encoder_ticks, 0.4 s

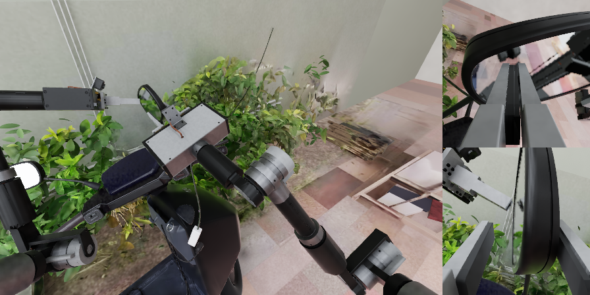R joints 149 -101 -131 -100 6 55 9, 590 145 1299, 76 64 10, 59 -75 30, 35. L joints -136 -94 80 -111 -67 101 1, 643 220 1302, 34 -93 -16, -83 -37 41, 0. Torso joints 553. Base. Camera 140 1 1518, 81 0 -58, 0 -100 0
3747,903,560,913,2112,2676,2155,35,495,976,2963,781,1284,3193,2056,0,553,0,0,2048

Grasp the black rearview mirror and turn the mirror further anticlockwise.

3746,904,562,912,2109,2677,2154,21,495,976,2962,781,1284,3193,2056,0,553,0,0,2048
